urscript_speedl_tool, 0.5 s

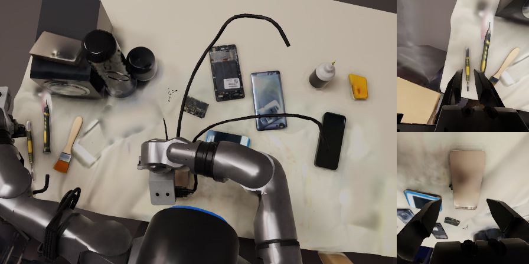R -58 899 104, 11 99 2, -99 11 0, 81. L -404 901 173, 0 99 13, 100 -2 10, 21. Camera 965, 0 98 19, 100 0 0

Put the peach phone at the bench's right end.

speedl(in_tool([-0.001, 0.000, -0.001, 0.00, 0.00, 0.00]), a=5) # right
rq_move(0) # right
speedl(in_tool([-0.001, -0.001, -0.001, 0.00, 0.00, 0.00]), a=5) # left
rq_move(187) # left
